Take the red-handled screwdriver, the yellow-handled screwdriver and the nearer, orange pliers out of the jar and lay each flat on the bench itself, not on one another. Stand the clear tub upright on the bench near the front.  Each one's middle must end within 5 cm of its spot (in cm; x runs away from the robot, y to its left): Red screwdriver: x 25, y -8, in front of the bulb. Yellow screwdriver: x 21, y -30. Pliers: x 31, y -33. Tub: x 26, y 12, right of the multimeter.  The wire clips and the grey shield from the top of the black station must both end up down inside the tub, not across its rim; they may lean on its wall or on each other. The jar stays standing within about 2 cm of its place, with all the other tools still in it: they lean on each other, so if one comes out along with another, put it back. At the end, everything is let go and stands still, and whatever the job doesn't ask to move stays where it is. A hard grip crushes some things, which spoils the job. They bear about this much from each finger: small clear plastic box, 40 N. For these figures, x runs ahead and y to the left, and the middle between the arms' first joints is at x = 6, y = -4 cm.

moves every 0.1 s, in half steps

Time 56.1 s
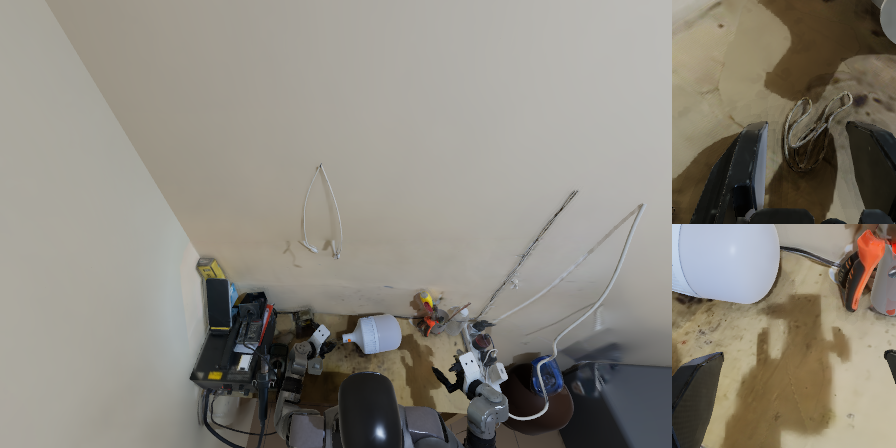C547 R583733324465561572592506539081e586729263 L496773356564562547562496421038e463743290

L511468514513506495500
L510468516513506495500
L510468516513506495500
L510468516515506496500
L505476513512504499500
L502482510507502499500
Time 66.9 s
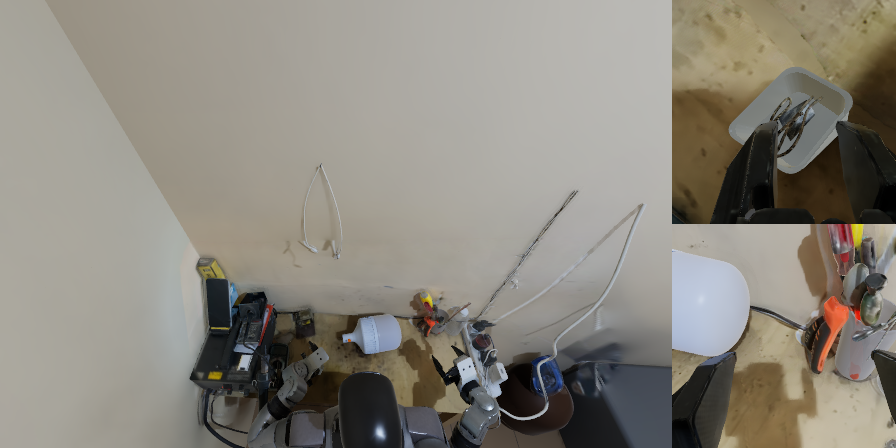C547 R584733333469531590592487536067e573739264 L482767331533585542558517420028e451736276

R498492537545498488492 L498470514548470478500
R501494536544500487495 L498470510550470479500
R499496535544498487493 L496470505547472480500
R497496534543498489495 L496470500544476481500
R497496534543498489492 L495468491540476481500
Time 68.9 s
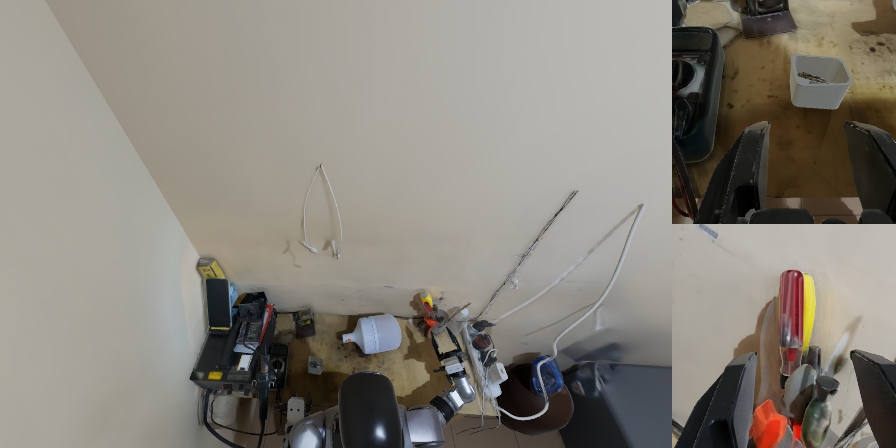C547 R586731350470469590588454513046e564745284 L474754308507543590600502492036e486715228

R496498503 L505496498
L504498500
hold
hold
hold
R496498509
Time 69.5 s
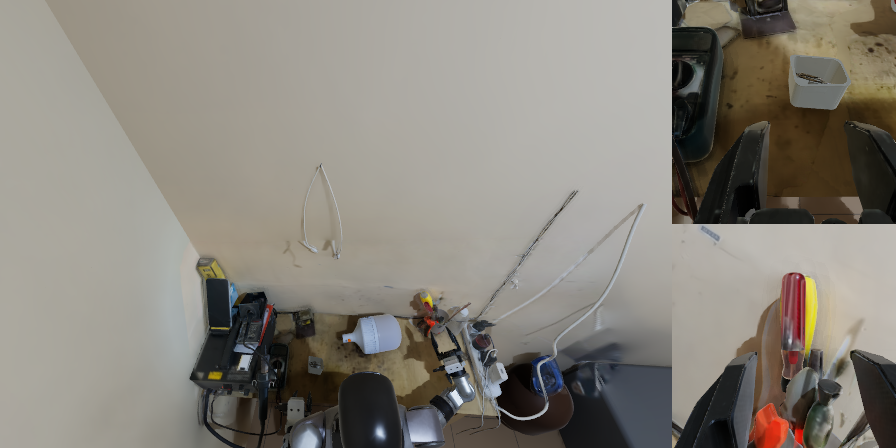C547 R585731350470468590588454514046e564745285 L474754308507543590600501491036e486715228

R493494519
R487492542499502502495
R477492562496500503495
R475494566
R476498560495500502500
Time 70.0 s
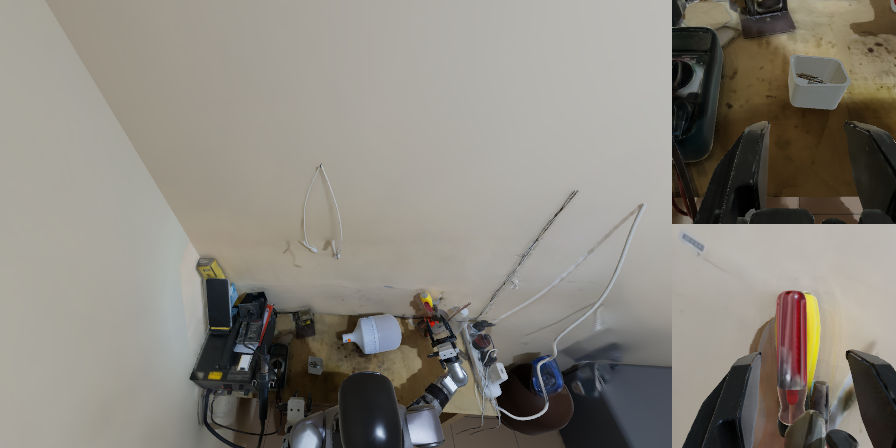C547 R582727360471466589589456512042e563744291 L474754308507543590600501491036e486715228

R481500549
R483498541
R486498533
R488496530
R491500518496500498460
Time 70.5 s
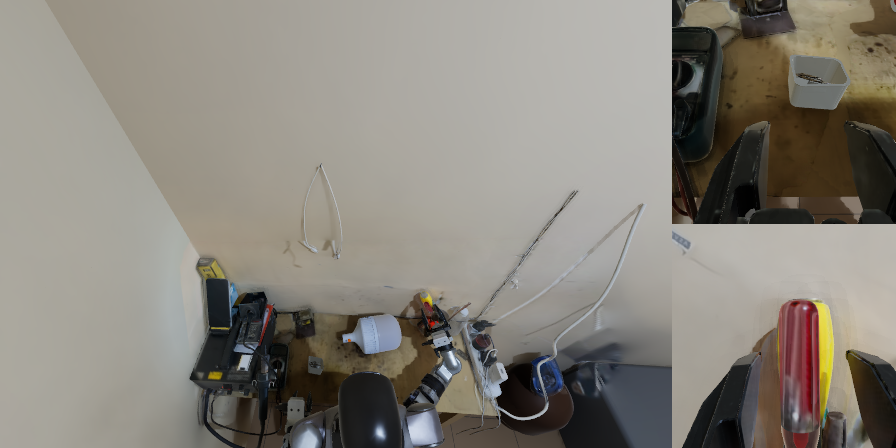C547 R579726368471467590589456512035e562743296 L474754308507543590600501491036e486715228

R493502510496500498460
R496502505498498499472
R496500503498498499483
R496502505498498499483
R496502503498500499483
R492494503
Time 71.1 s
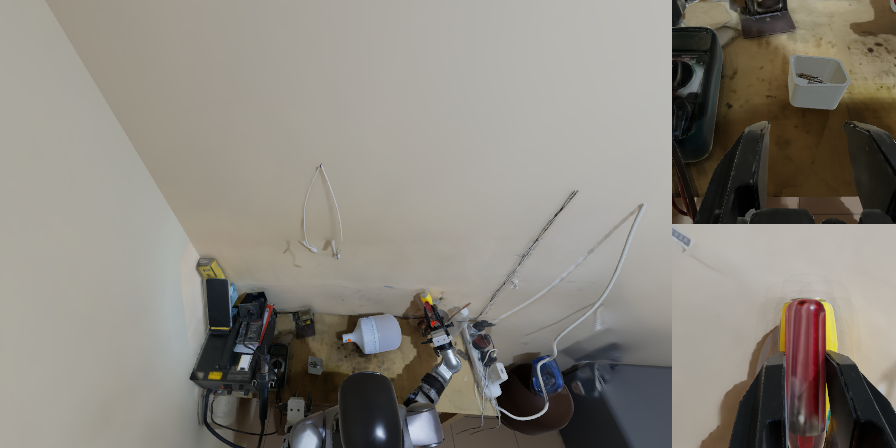C547 R579726369471468590589456513017e562743296 L474754308507543590600501491036e486715228

R490488502
R485476499
R483468499
R479462499
R479462499
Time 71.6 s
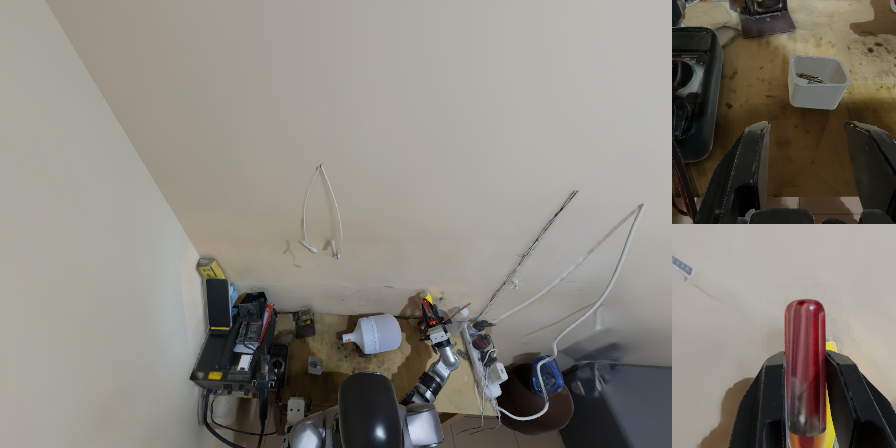C547 R576720369471468590589456513017e559743296 L474754308507543590600501491036e486715228

R477454498
R472446498
R466436497
R463430498
R459422498
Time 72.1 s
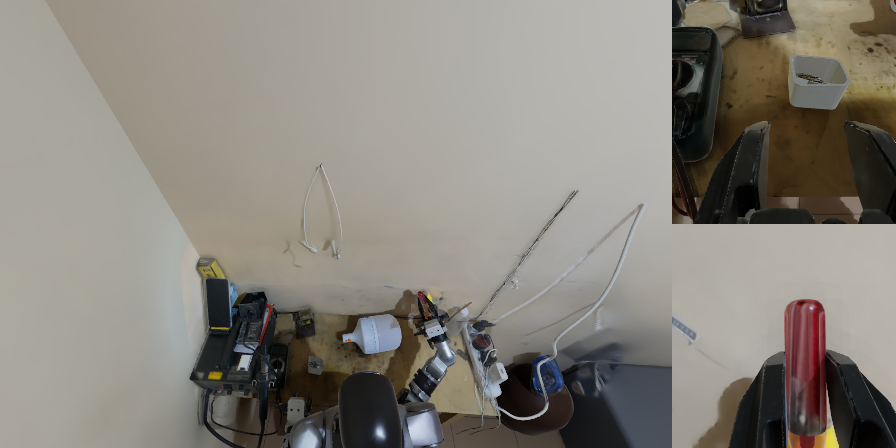C547 R570710369471468590589456513017e555743297 L474754308507543590600501491036e486715228

R455416496
R455418496
R457422497
R465444499
R477462498
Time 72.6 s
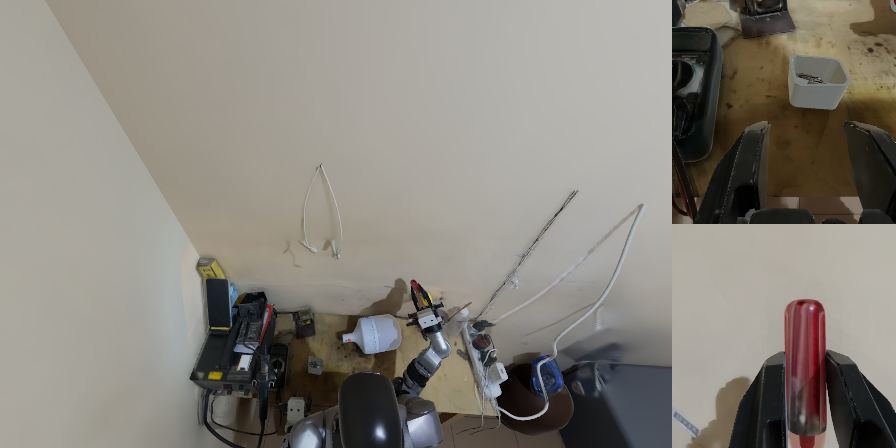C547 R561691368471468590589456513017e552739305 L474754308507543590600501491036e486715228

R487484500
R493492501
R496496500
R496496500
R496496500
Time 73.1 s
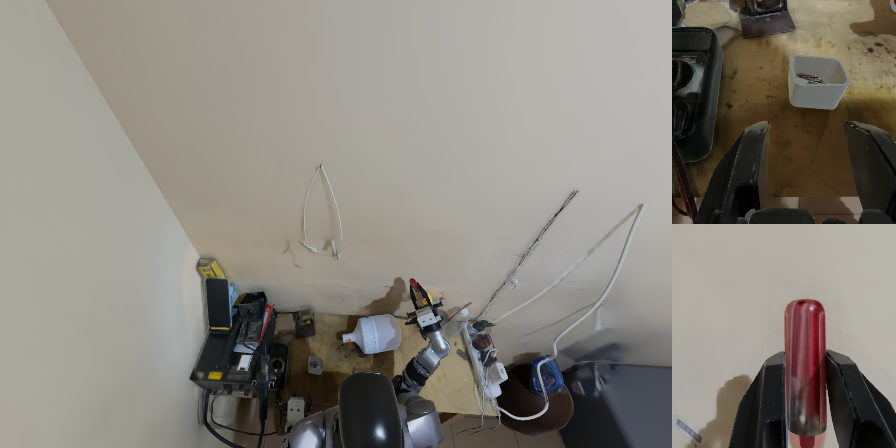C547 R560690368471469590589456513017e552739306 L474754308507543590600501491036e486715228

R496496500
hold
hold
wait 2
R495504497496494500490
R488508497493490501490
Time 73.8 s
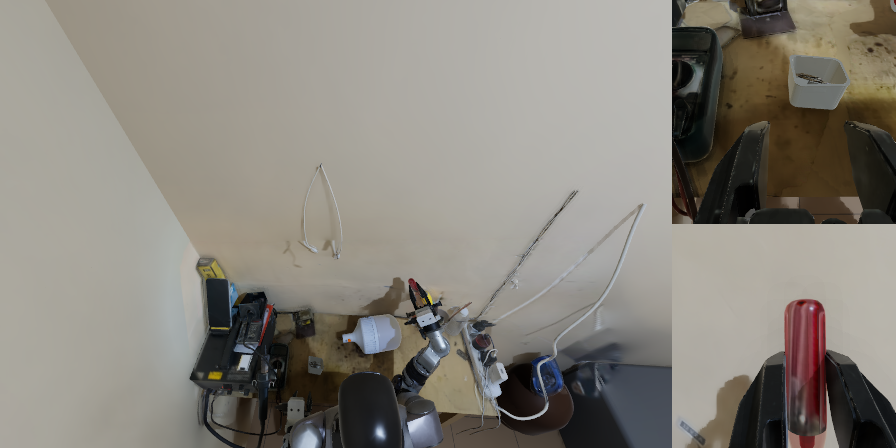C547 R559690368469470590588456515017e553739307 L474754308507543590600501491036e486715228

R476520491483476503490
R464528487476466504490
R449540482469454505490
R438548477465448508490
R426562469461454495490
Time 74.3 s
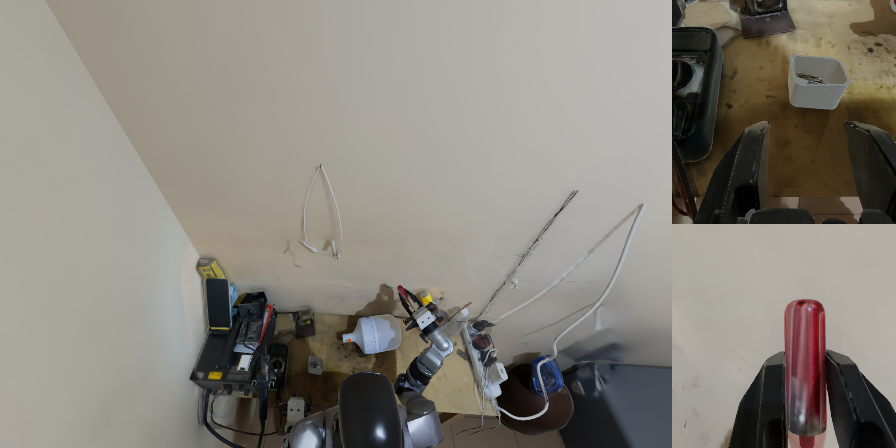C547 R549698365445487582580463548017e557738307 L474754308507543590600501491036e486715228

R420576464456462481490
R411586458458472467490e544508472
R409594455459478461490e547504476
R407602449459480461490
R412604447462480464490
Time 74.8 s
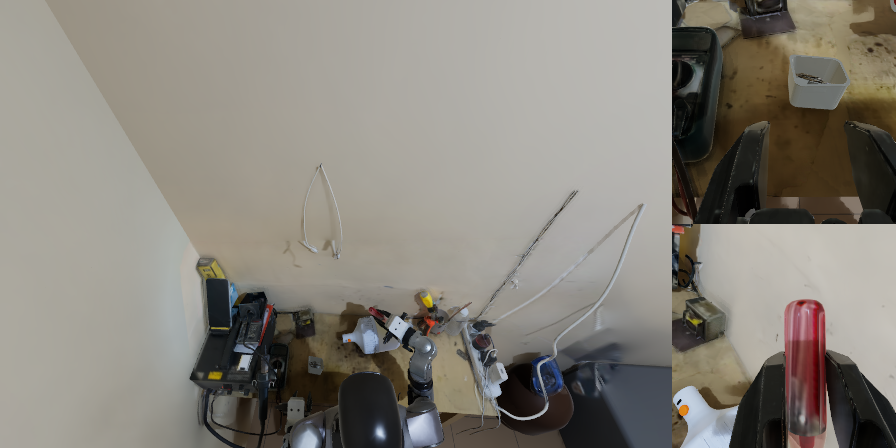C547 R529717354430528565556464575017e564739303 L474754308507543590600501491036e486715228

R426608447463478467490
R433610446464476468490
R437612446464476469490
R442616446464478469490
R450616443467476467490
